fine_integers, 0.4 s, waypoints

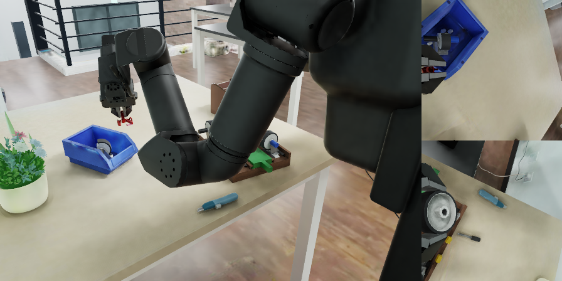R 286 22 151, -11 58 -80, 96 29 7, 56. L 501 286 183, 58 -29 -76, -44 -90 1, 9. Camera -322 627 551, 69 -54 -47, -62 -79 0
28626,2168,15072,-15342,-21157,-5883,5602,50120,28635,18304,27328,-6240,10117,881

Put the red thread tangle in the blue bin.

27292,3501,14747,-16549,-22613,-5085,1488,52577,33132,17235,28034,-5012,10151,0
